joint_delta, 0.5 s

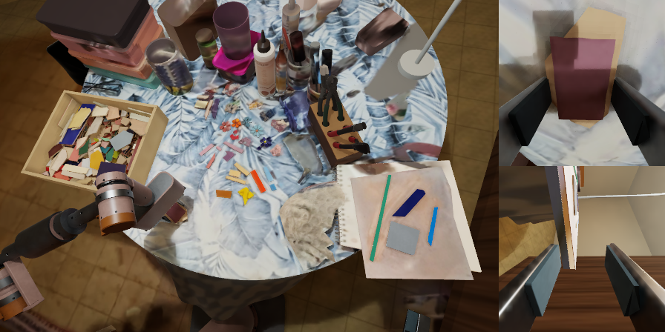R joints 63 -51 -131 -100 -97 70 39, 226 -496 57, 96 -28 0, 0 0 100, 39. L joints -118 -93 151 -89 -25 105 -120, 420 112 20, -2 0 -100, 82 -57 -1, 53. Camera 330 -190 734, 31 13 -94, 9 -99 -11

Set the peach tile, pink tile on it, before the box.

R500500500500500500500501 L512492490506521503512483
